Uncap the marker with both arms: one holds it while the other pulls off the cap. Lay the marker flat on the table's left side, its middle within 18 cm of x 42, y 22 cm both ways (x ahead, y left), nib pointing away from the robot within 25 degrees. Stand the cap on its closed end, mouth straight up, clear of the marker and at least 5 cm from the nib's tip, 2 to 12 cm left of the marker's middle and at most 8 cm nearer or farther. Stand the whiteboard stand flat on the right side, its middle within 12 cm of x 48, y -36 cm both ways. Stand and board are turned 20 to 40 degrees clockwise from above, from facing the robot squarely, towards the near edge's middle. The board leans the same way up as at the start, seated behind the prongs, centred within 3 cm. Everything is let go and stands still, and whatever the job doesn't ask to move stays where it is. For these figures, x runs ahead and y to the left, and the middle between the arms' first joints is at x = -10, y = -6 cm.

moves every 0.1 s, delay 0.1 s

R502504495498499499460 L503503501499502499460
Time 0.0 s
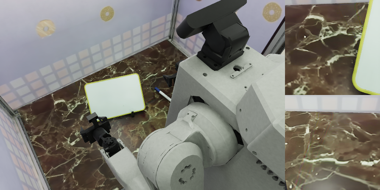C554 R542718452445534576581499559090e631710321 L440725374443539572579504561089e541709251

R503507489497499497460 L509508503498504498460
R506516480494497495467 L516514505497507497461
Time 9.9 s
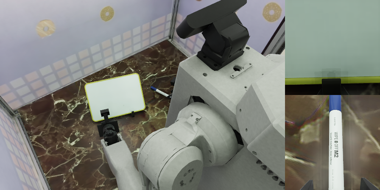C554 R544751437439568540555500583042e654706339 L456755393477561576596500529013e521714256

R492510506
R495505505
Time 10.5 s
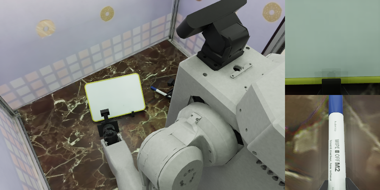C554 R541755439438567541555501583015e651708340 L456755393477561576596500529013e521714256

R499500500500500500486
R500500500500500500486
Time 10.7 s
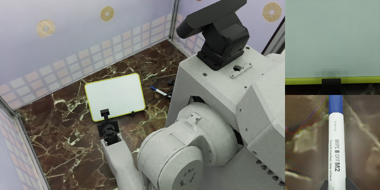C554 R541755439438567541555500583015e651708340 L456755393477561576596500529013e521714256

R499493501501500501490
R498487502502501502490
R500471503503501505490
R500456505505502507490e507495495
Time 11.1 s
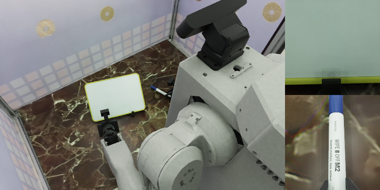C554 R540754439438567541556500583015e651708340 L456755393477561576596500529013e521714256

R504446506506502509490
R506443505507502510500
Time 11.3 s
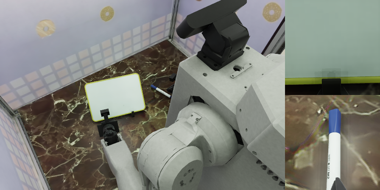C554 R541743441435561546558500582000e652707339 L456755393477561576596500529013e521714256

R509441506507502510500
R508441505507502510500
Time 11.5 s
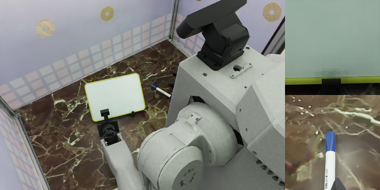C554 R542735443433556549559500581000e653706338 L456755393477561576596500529013e521714256

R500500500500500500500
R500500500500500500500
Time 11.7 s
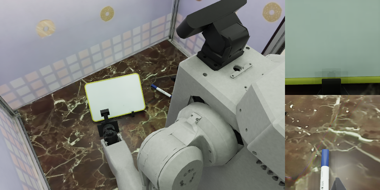C554 R544723445431549553560499580000e655705336 L456755393477561576596500529013e521714256

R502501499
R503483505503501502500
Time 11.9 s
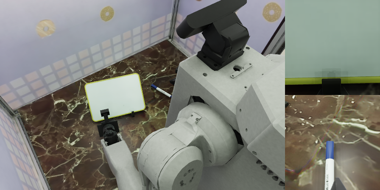C554 R543728443431552551560500580000e654705336 L456755393477561576596500529013e521714256

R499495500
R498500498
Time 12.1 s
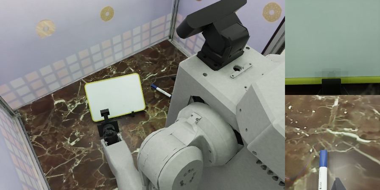C554 R544723445431549553561499579000e655705336 L456755393477561576596500529013e521714256

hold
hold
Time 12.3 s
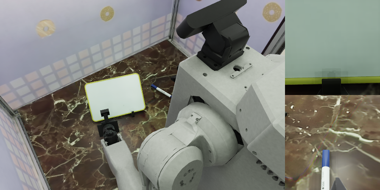C554 R544723444431549553560499580000e655705336 L456755393477561576596500529013e521714256

hold
R500504499499500500540
R499509499498500499540
R498521497497499496534
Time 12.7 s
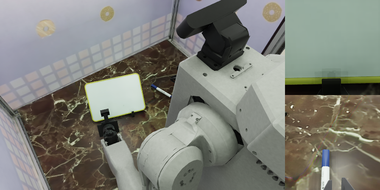C554 R544724444431549553561499580019e655705336 L456755393477561576596500529013e521714256

R497530494495499495513
R496535494495499494500
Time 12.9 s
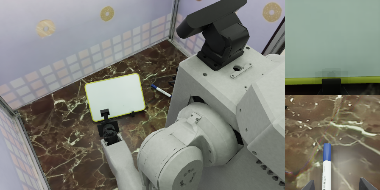C554 R543728443432553551560500580041e654705336 L456755393477561576596500529013e521714256

R497531496495500494500
R498525497496500495500
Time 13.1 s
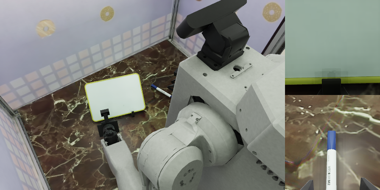C554 R543735441434557548559501580042e654706336 L456755393477561576596500529013e521714256

R498519499497500496500
R499517499498500497500
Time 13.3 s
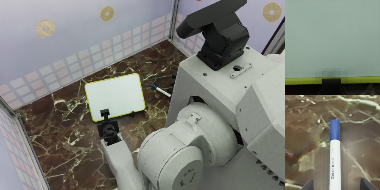C554 R542740441436561547559501580042e653706337 L456755393477561576596500529013e521714256

R498514498498500497500
R499511499
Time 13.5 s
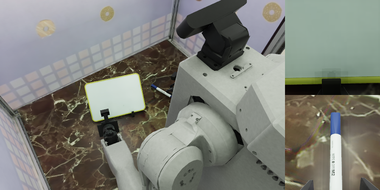C554 R542743440437563546559501581042e652707338 L456755393477561576596500529013e521714256

R499509499499500498500
R499507500e502500506
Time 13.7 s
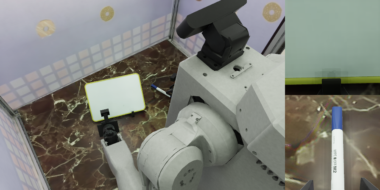C554 R542745440438564545559501581042e652707338 L456755393477561576596500529013e521714256

R498507499499500499500e503500507
R499507499499499499500
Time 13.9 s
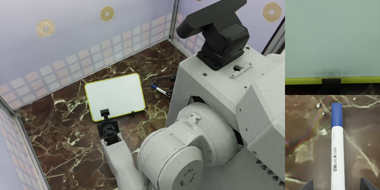C554 R542747440438565545559501580042e652707339 L456755393477561576596500529013e521714256

R500507501499500498500
R499505500
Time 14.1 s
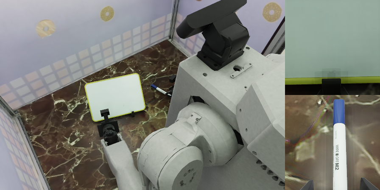C554 R542748440439566544559501581042e653707340 L456755393477561576596500529013e521714256

R499502500
hold
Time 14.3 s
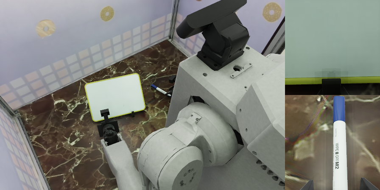C554 R542749440439566544559501581042e652707340 L456755393477561576596500529013e521714256

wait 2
R499503501
R498505502
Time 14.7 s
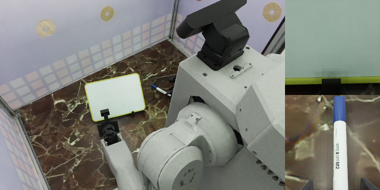C554 R542749440439566544559501581042e652707340 L456755393477561576596500529013e521714256

R498507503
R498506503
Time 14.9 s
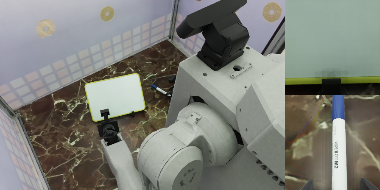C554 R542751440440567544559501581042e652707341 L456755393477561576596500529013e521714256

R498505503
R497505502500500500500
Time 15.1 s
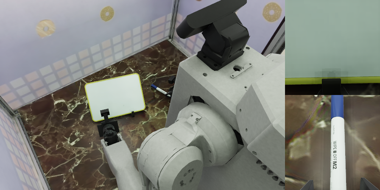C554 R541752441440567544559501580042e652708341 L456755393477561576596500529013e521714256

R497505502
R497504503500501500500
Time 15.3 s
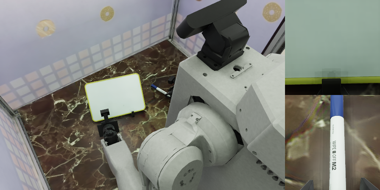C554 R541753441440567543559501580042e651708341 L456755393477561576596500529013e521714256

R498504503
R497505502e500501506
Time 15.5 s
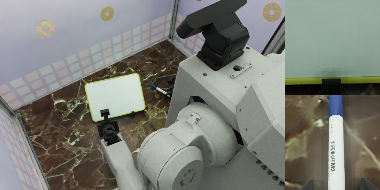C554 R541754442441567544560501580042e651708342 L456755393477561576596500529013e521714256

R498505501e502500507
R499504500
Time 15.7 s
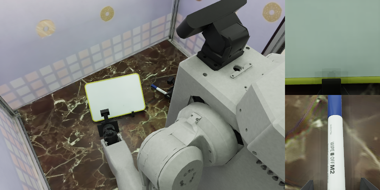C554 R541755442441567544561501580042e650708342 L456755393477561576596500529013e521714256

R500500500
R500500500
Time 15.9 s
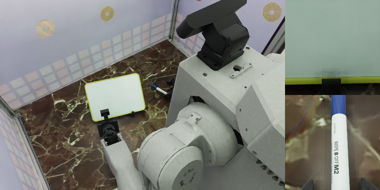C554 R540756441440567544560501580042e651708343 L456755393477561576596500529013e521714256

hold
hold
R501500500500500500460
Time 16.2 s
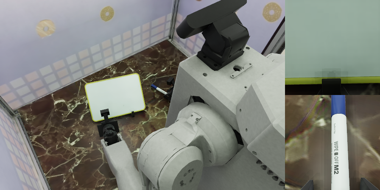C554 R540756441440567544560501580042e651708343 L456755393477561576596500529013e521714256

R500500500500500500460
R500500500500500500473
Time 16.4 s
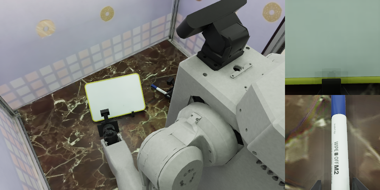C554 R540755441440567544560501580021e651708343 L456755393477561576596500529013e521714256

R500500500500500500486
R500500500500500500486
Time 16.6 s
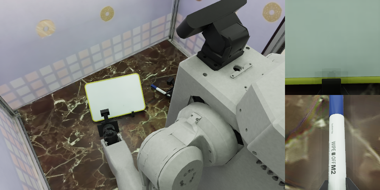C554 R540755441440567544560501580015e651708343 L456755393477561576596500529013e521714256

R500500500500500500486
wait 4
R500494501
R500488501501500501490
R500472503503500504490
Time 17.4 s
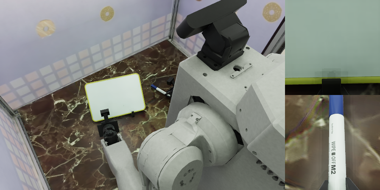C554 R540755441440567544560501580015e651708343 L456755393477561576596500529013e521714256

R500457504505501507490
R504447504507501508490
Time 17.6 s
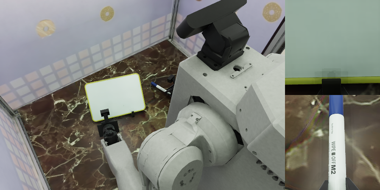C554 R540749443439564546561501580015e651708343 L456755393477561576596500529013e521714256

R506445501507501509490
R508442501507500510490
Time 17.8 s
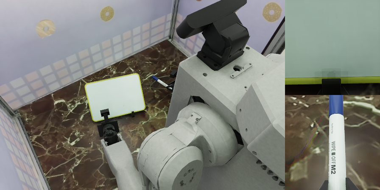C554 R541738444436558550561500579015e653707341 L456755393477561576596500529013e521714256

R508442502508500510490
R507444501508500509490
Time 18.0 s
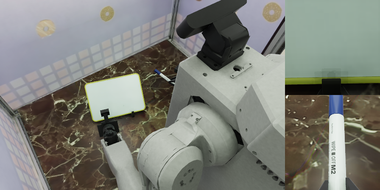C554 R543730445433553552562500578015e655705339 L456755393477561576596500529013e521714256

R507447500507500509490
R505461499505500507490
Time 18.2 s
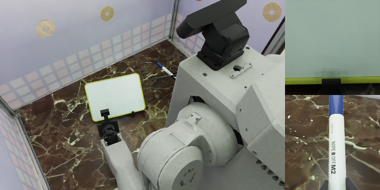C554 R545716446430544556562500578015e657704338 L456755393477561576596500529013e521714256

R503474500503500505490
R500488498
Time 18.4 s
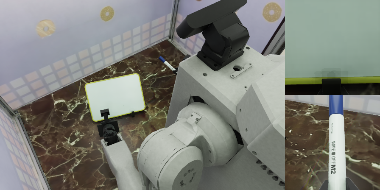C554 R546708447428539558563499578015e658703337 L456755393477561576596500529013e521714256

R499495498
hold
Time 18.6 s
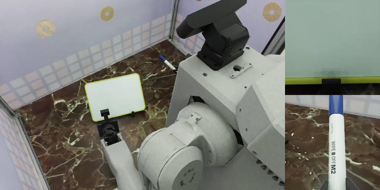C554 R546707447428538558562500578015e658703336 L456755393477561576596500529013e521714256

R499498499
R499498499
R499498499
R499498499
hold
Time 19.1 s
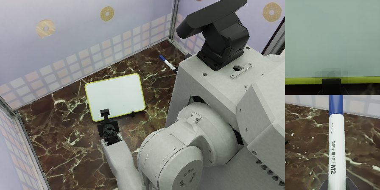C554 R546707447428538558562500578015e658703336 L456755393477561576596500529013e521714256

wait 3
L501496503
L503492507
R500500500501500501490 L507492517500502500490
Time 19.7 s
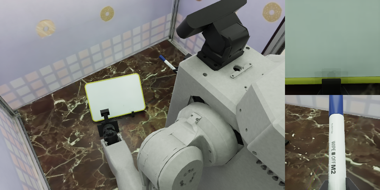C554 R546707446427538558562500578015e658703336 L456755393477561576596500529013e521714257

L511493525
L513494533501503500490
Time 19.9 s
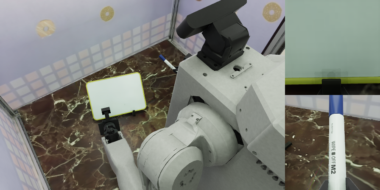C554 R546706446427536558562500578015e658703336 L458755396478562575596500528013e520715259

L513495536501503500490
L509494530502503501490
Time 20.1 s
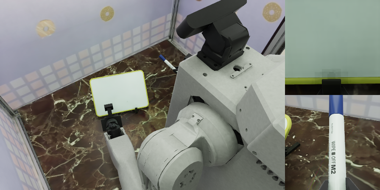C554 R546706446427536558562501578015e658703336 L461755401480562575597500526013e520716263

L509493530502502501490
L512494533502502500490
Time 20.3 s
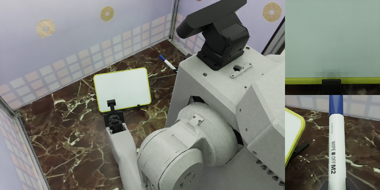C554 R546706446427536558562501578015e658703336 L463755407482562576597500523013e519717267

L511493534502502500490
L514493535502503500490
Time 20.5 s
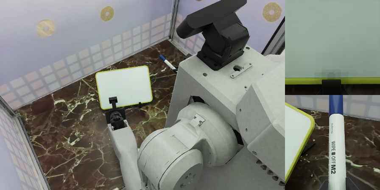C554 R546706446427536558562501578015e658703336 L465755413483563576598500522013e519718271

L514493535502503501490
L513493533
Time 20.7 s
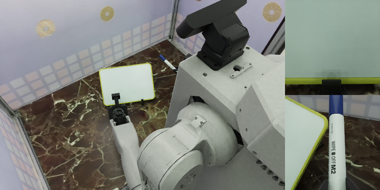C554 R546706446427536558562501578015e658703336 L468755418484562577598500520013e518719276

L516493533502502500490
L517493534
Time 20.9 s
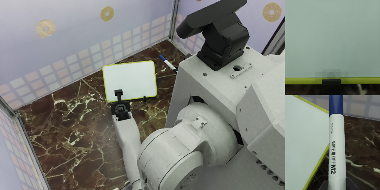C554 R546706446427536558562501578015e658703336 L472755424486562577598500518013e518719281

L515493532501502500490
L518493532
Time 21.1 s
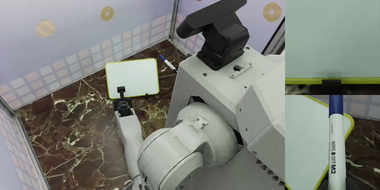C554 R546706446427536558562501578015e658703336 L475755430487563577599500517013e519720286

L520493533502502501490
L519493530
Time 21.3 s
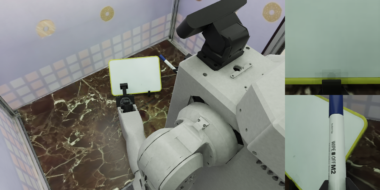C554 R546706446427536558562501578015e658703336 L478755435488563577599500516013e519720290

L521493530502502500490
L521493532
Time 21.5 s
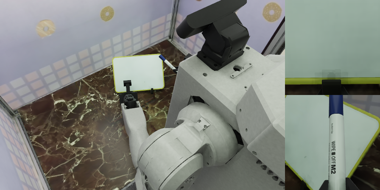C554 R546706446427536558562501578015e658703336 L483755441489563577599500514013e521720295

L516493527
L517494524502501500490e496499517
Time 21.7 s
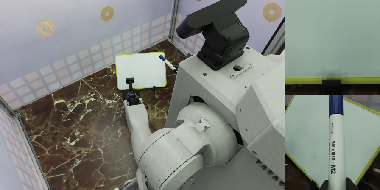C554 R546706446427536558562500578015e658703336 L487755446489563577599500514013e522719299

L516496523e493499515
L511498519
